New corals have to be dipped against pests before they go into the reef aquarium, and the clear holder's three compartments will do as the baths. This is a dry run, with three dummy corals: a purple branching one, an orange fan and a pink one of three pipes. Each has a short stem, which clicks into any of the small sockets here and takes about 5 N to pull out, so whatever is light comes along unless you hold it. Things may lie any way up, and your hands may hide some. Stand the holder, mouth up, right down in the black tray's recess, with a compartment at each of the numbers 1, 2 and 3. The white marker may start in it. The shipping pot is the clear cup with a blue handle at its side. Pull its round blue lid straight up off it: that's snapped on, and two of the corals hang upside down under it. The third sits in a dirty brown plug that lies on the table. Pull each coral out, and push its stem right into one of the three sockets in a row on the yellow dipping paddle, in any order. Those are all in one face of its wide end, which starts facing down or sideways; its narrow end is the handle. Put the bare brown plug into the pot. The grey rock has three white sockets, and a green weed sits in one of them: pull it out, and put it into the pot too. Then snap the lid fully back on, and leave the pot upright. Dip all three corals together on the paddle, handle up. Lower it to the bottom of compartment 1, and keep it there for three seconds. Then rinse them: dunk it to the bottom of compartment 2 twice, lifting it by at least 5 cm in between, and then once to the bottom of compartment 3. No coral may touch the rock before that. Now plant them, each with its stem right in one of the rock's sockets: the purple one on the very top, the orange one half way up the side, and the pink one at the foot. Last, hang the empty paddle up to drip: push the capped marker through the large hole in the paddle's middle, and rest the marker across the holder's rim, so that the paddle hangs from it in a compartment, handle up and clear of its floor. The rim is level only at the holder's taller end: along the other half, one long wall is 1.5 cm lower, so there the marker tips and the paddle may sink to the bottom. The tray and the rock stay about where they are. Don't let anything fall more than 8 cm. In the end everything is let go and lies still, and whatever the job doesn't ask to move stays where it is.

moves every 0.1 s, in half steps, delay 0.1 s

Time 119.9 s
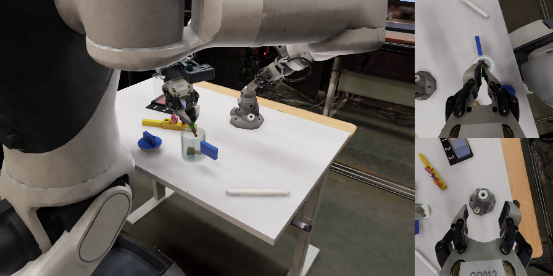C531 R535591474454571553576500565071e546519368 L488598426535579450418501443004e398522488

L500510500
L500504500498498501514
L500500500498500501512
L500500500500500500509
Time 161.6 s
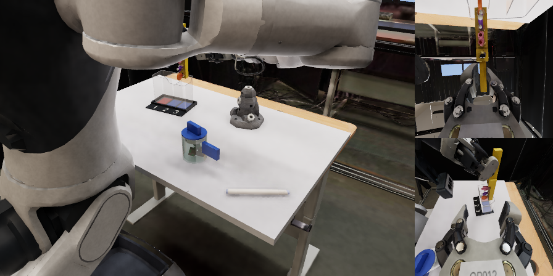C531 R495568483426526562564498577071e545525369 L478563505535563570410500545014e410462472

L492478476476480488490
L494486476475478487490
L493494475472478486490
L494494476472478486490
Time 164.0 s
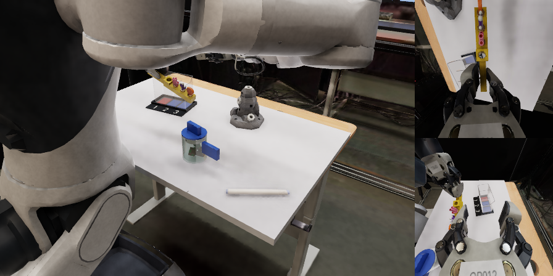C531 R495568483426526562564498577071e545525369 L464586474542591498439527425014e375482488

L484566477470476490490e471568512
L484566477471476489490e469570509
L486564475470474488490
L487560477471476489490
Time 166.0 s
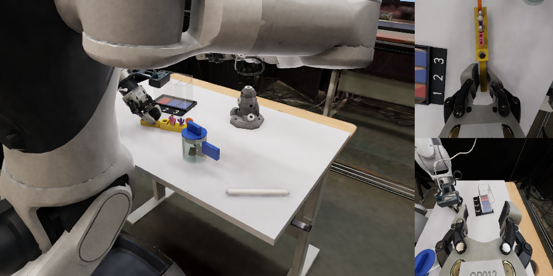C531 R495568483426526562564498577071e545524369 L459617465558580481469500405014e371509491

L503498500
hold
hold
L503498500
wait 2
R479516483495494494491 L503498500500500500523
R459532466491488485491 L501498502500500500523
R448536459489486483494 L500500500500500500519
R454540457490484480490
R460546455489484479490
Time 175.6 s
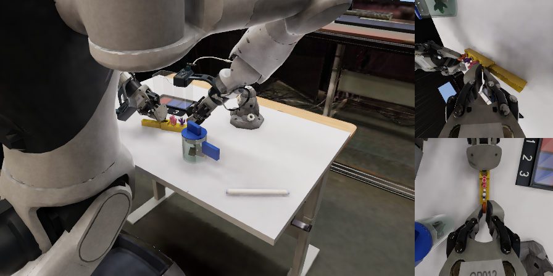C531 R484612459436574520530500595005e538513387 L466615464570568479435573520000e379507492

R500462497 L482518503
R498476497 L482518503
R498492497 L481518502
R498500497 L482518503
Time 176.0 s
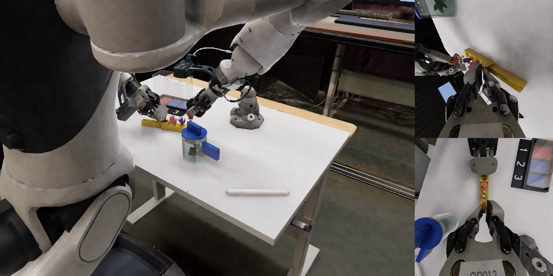C531 R485606459437574521531500595005e538510385 L466615464570568479435573520000e379507492

L482518503
R498500497 L482518503
R498500497 L481518502
R498500497 L481518502
L482518503
L482518503
L482518503
L482518503
L481518502
L481518502
R510472500501500492495 L482518503
R523446500502500483495 L482518503
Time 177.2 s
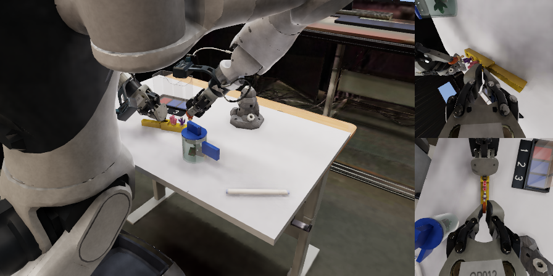C531 R485606458437575520530500595005e538508385 L466615464570568479435573520000e379507492

R530452512504498472495 L482518503
R531478517503498465495 L481518502
R525492516504496462495 L481518502
R527492515504496462495 L482518503
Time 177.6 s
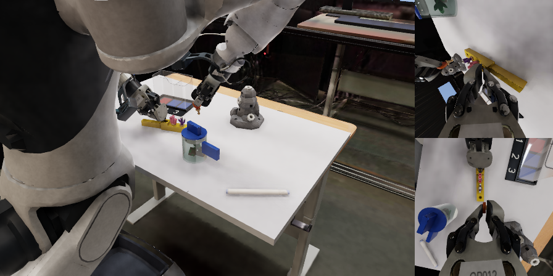C531 R491599460453586521529492595005e537499385 L466615464570568479435573520000e379507492

R527492515504496462495 L482518503
R528492516504496462495 L482518503
R525492516502496463495 L481518502
R526490518502496463495 L481518502
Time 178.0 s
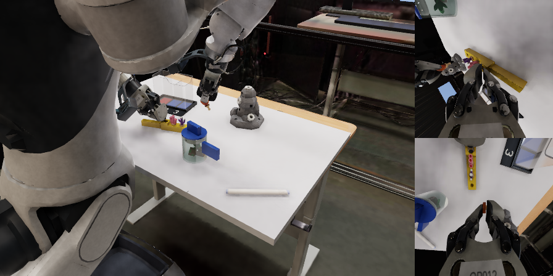C531 R496598463475594522524484596005e532492388 L466615464570568479435573520000e379507492

R528490516504496462495e473480521 L482518503
R528492516504496462495e473486521 L482518503
R522492516503496465495 L481518502
R523490517503496465495 L481518502
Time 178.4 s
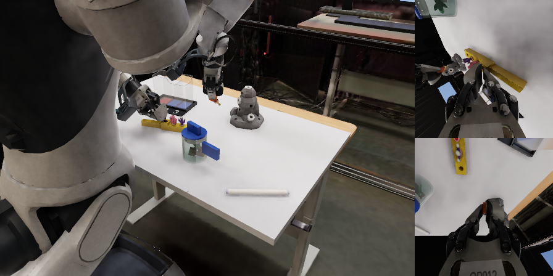C531 R503597466503597523516476596005e525487394 L466615464570568479435573520000e379507492

R526490518504496462495 L482518503
R526492518504496462495 L482518503
R525492516503498468495 L481518502
R524492514504498472495 L482518503
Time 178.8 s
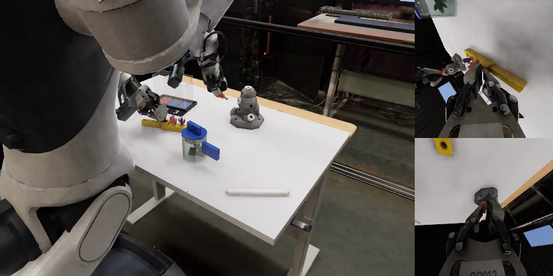C531 R508595469527593526507472596005e517485399 L466615464570568479435573520000e379507492

R521492514503498475495 L482518503
R512496509502498486495 L481518502
R509496508501500489495 L481518502
R513496510502500486495 L482518503
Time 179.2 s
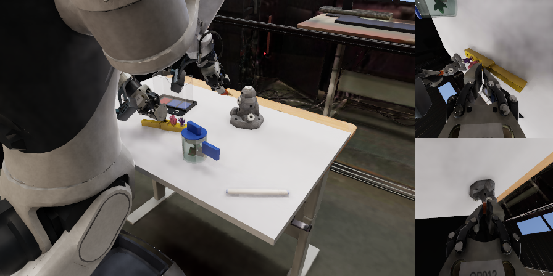C531 R511594471539588527502470595005e513485403 L466615464570568479435573520000e379507492

R510496510501498484495 L482518503
R515496509502498483495 L482518503
R512496509503500485495e496514508 L481518502
R506498505501500492495e504514505 L481518502
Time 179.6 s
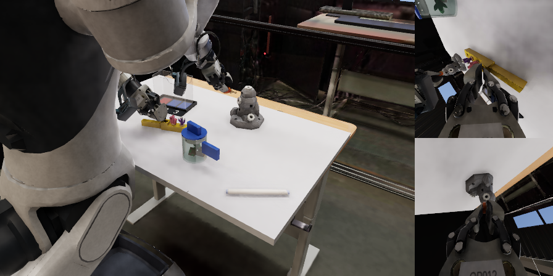C531 R514593472549583528497469595005e509486405 L466615464570568479435573520000e379507492

R498500504 L482518503
R501498504 L482518503
R502498503 L481518502
R502498503 L481518502
L482518503
L482518503
L481518502
L482518503
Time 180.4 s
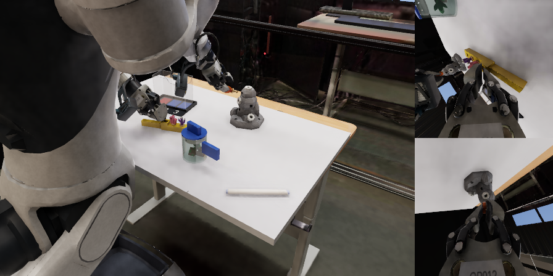C531 R514593473550582529497469595005e510487405 L466615464570568479435573520000e379507492

L482518503
R498504501 L481518502
R497510502 L481518502
R497510502500498500495 L482518503
R498512504 L482518503
R498512504502498499495 L481518502
R497512502e510518503 L481518502
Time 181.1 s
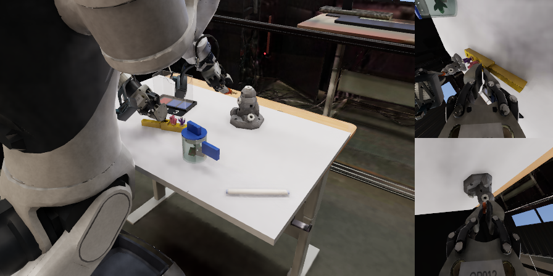C531 R514595474550581529496468595005e510489406 L466615464570568479435573520000e379507492

R497512500e513520500 L482518503
R496514501500498500495 L482518503
R495512504 L481518502
R497512502 L481518502
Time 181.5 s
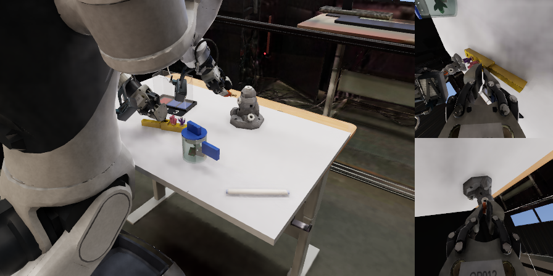C531 R514597474550581530494468595005e511492407 L466615464570568479435573520000e379507492

R498514504500498500495 L482518503
R500512503 L482518503
R501510502 L481518502
R505510504e512514499 L481518502
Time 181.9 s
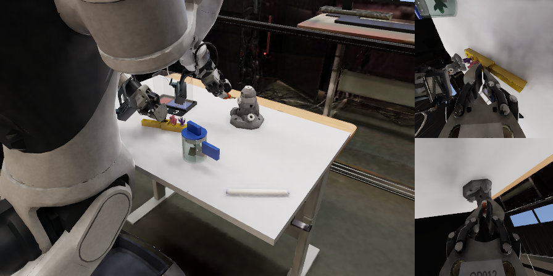C531 R513600475550581531494468594005e511494407 L466615464570568479435573520000e379507492

R505508504500498500495e513514497 L482518503
R507506500 L482518503
R508504501 L482518503
R508504501 L482518503
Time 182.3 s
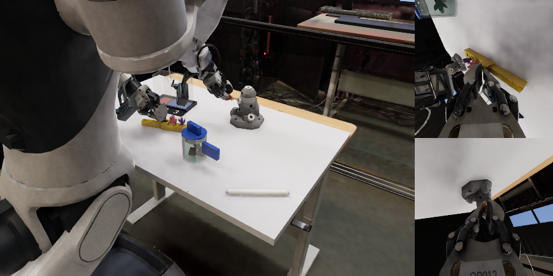C531 R514601475550581531493468594005e512495407 L466615464570568479435573520000e379507492

R508504501 L481518502
R508504501 L481518502
R508504501 L482518503
R508504501 L482518503
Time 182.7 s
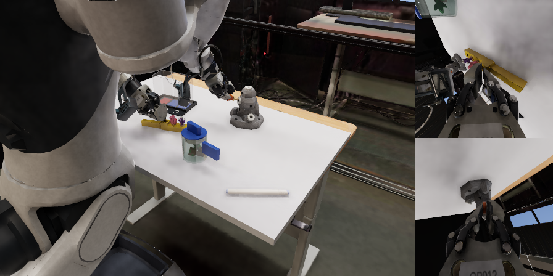C531 R516601476550581532493468594005e513496407 L466615464570568479435573520000e379507492

R508504501 L482518503
R510502503 L481518502
R510502503 L481518502
R511502501 L482518503
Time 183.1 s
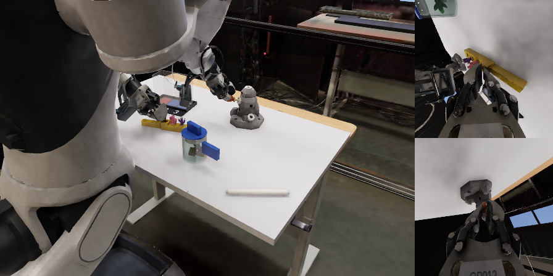C531 R516602476549581531493468594005e513496407 L466615464570568479435573520000e379507492

R508500501 L482518503
R506500501 L481518502
R504500499 L481518502
R504498499 L482518503
L482518503
L482518503
L481518502
L481518502
R506502501 L482518503
R508502501 L482518503
R510500503 L481518502
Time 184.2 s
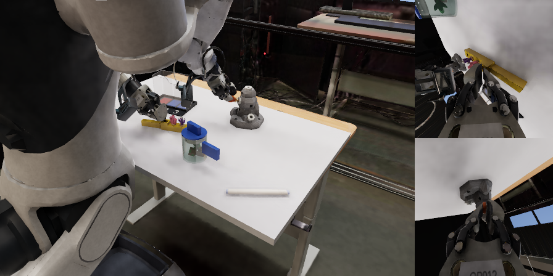C531 R518603476549581531493468594005e513497407 L466615464570568479435573520000e379507492

R511498504 L481518502
R511500501 L482518503
R510498500 L482518503
R509500498 L481518502
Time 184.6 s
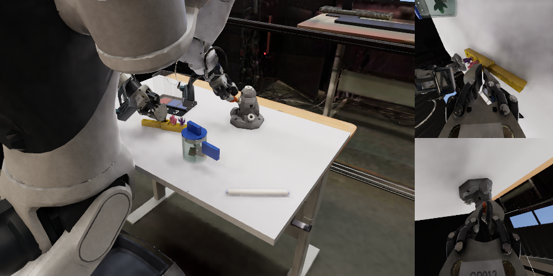C531 R519603477549581531493468595005e514497407 L466615464570568479435573520000e379507492

R506500498 L481518502
R507500502 L482518503
R506498505 L482518503
R506498505 L482518503
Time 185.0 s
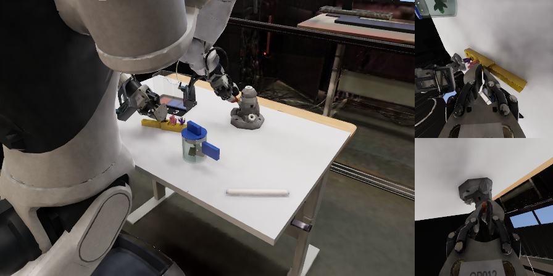C531 R519603476549581531493468595005e514497406 L466615464570568479435573520000e379507492

R507498502 L481518502
R506498501 L481518502
R506498501 L482518503
R506500501 L482518503
R503500500 L481518502
R503498500 L481518502
L482518503
L482518503
L481518502
L481518502
L482518503
R504500502502500499517 L482518503
R504502505502500499517 L482518503
R501502502502500499513 L481518502
